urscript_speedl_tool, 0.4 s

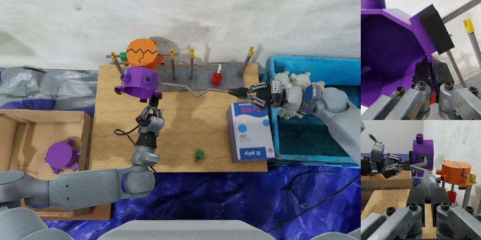R 149 743 312, -99 5 16, 15 -7 99, 7. L -96 784 330, 14 -6 99, 88 46 -10, 4. Camera 1184, -2 96 28, 100 2 0

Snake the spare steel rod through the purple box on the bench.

speedl(in_tool([0.002, 0.001, 0.020, 0.00, 0.00, 0.00]), a=5) # right
rq_move(255) # right
speedl(in_tool([0.000, 0.000, 0.000, 0.00, 0.00, 0.00]), a=5) # left
rq_move(255) # left
